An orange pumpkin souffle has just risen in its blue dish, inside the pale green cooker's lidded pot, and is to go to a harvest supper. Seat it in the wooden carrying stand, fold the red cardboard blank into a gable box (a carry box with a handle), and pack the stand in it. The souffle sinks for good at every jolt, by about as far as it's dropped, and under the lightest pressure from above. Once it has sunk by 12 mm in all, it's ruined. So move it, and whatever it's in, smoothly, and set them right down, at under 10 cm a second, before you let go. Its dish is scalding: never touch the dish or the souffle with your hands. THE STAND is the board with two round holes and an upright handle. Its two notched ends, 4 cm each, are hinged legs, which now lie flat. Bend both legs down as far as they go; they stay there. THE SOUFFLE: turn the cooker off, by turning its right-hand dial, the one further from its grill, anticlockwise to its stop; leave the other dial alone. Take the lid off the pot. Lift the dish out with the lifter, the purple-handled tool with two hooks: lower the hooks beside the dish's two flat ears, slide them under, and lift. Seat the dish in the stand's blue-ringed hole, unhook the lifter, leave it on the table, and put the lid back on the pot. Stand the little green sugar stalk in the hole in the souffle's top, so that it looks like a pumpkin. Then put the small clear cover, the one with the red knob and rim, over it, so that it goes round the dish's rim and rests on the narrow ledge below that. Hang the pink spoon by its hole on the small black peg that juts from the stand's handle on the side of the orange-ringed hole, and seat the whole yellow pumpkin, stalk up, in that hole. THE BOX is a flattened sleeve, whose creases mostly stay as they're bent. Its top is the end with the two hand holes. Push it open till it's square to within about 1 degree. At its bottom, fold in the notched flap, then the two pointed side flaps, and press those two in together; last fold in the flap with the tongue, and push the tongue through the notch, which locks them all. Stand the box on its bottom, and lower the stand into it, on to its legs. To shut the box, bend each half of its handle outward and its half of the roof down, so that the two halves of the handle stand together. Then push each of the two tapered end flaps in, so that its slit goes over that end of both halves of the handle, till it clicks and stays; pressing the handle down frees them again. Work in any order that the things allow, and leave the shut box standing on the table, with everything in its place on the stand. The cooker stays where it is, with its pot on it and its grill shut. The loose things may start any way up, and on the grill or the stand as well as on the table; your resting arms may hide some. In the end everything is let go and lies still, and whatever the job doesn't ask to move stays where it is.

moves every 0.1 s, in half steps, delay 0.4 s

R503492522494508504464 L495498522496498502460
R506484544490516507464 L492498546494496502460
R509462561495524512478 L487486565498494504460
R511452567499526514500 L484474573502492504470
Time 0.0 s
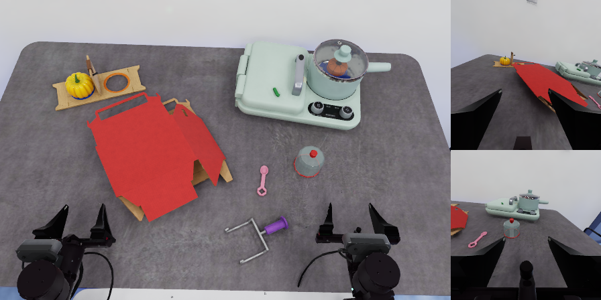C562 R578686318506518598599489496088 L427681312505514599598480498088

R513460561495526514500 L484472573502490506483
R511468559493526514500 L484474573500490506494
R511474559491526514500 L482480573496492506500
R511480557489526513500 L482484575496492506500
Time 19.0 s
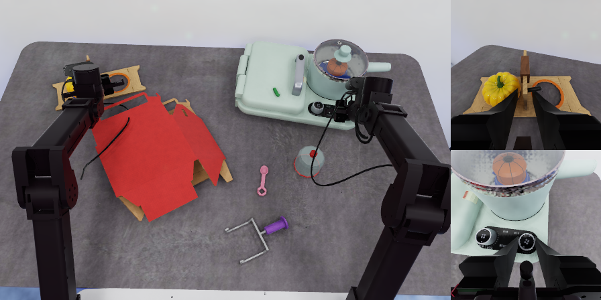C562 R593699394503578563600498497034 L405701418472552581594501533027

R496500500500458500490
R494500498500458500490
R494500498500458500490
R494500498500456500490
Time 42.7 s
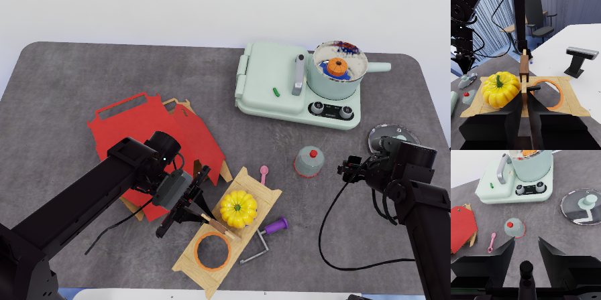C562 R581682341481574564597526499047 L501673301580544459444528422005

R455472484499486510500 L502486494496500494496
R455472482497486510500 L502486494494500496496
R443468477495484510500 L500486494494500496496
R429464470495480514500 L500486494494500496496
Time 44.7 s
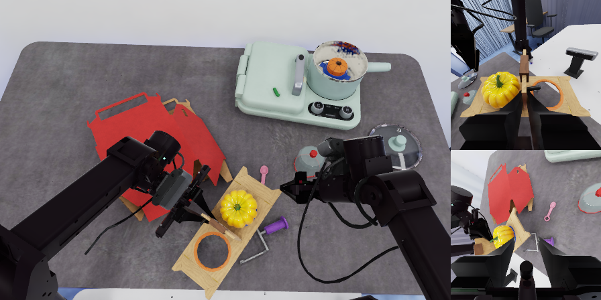C562 R538667319439574528579555525047 L501673301580544459444528422005

R482482497504494506500 L502488494496500494496
R486484501504496504500 L502486494494500494496
R492486504506498502500 L502486494494500496496
R496488504506498502500 L502486494494500496496
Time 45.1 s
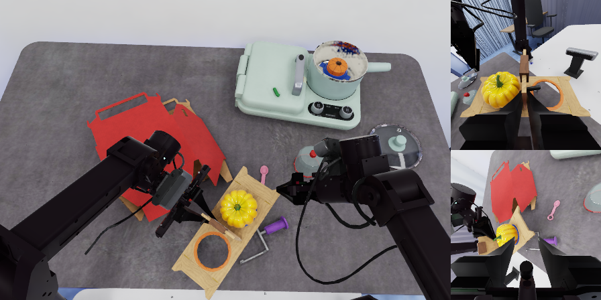C562 R536667318438574525578557526047 L501673301580544459444528422005

R496488506506498502500 L500486494494500496496
R496486506506498502500 L500486494494500496496
R496486506506498502500 L500486494494500496496
R496486504508498502500 L502488494494500494496
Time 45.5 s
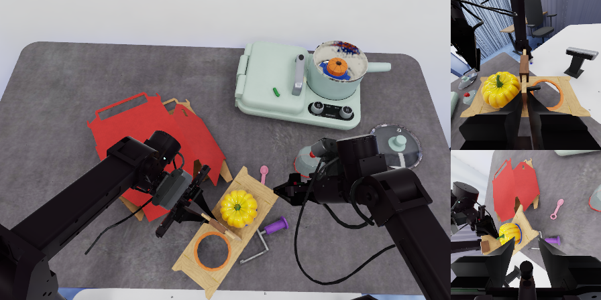C562 R534666317436573524577558526047 L501673301580544459444528422005

R494488504508498502500 L502488494494500494496
R496488506506498502500 L502486494496498494496
R496490506506498502500 L502486494494498494496
R496490504506498502500 L500484494494500496496
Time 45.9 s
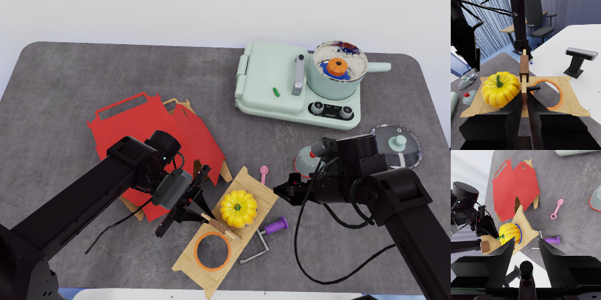C562 R534666317436573524577558526047 L501673301580544459444528422005

R496488504506498502500 L500484494494500496496
R496488504506498502500 L502486494494500496496
R496488504506498502500 L502488494494500494496
R496488504506498502500 L500486494494500496496
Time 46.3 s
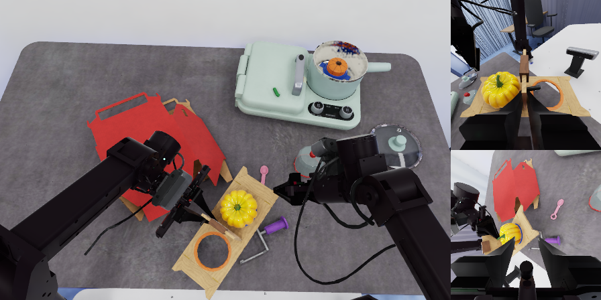C562 R534666317436573524577558526047 L501673301580544459444528422005

R496488504508498502500 L502486494494500496496
R496490504506498502500 L502486494494500494496
R496492504 L502488494496500494496
R498494504 L502488494496500494496
R498494504 L500486494494500496496
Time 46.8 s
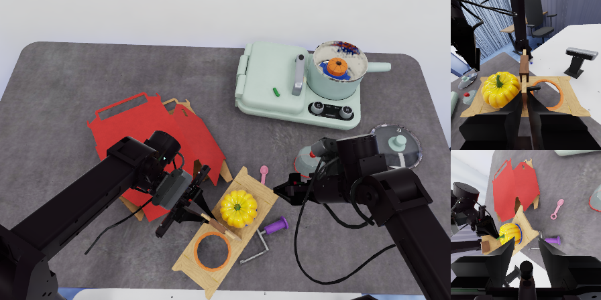C562 R534666317436573524577558526047 L501673301580544459444528422005

R498496504 L500486494494500496496
R498496502 L502486494494500496496
R498496502 L502486494494500494496
R498496502 L502486494494500494496
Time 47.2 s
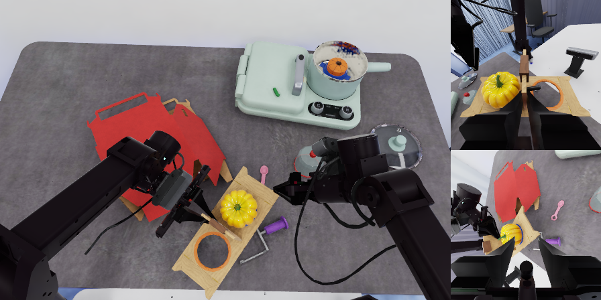C562 R534665318436573525577558527047 L501673301580544459444528422005

R498496502 L502486494494500494496
R498496502 L502486494494500494496
R498496504504498500460 L502486494494500494496
R498496502502498500460 L502486494496500496496
R500498502502498500468 L500490496
R500500502502500500487 L500494498
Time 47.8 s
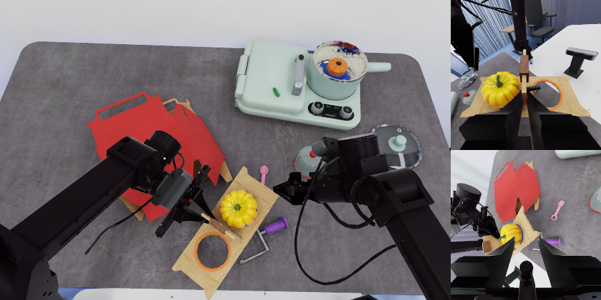C562 R534665318436573525576559527047 L501673301580544459444528422005

L500494498
L500494498
L500494498
R486518505 L500494498
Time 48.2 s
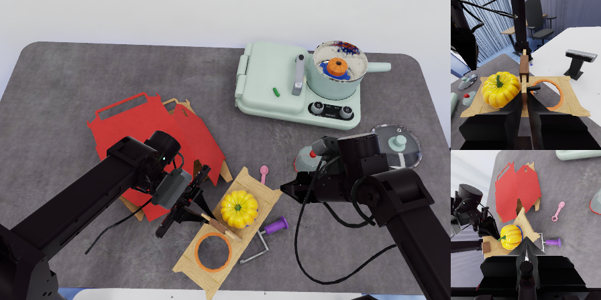C562 R534664318435572525576559528000 L501672301580542458444528422005

R471532511 L500494498
R477542515 L500494498
R491544518 L500494498
R501538516500490504500 L500496498
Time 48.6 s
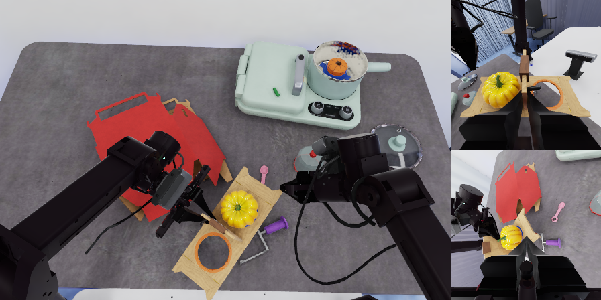C562 R533665318435572525576559529000 L501672301580542458444528422005

R505532514497480510500
R506526506497470516500
R508528502497466516500 L502496500
R504528496495464516500 L502494500
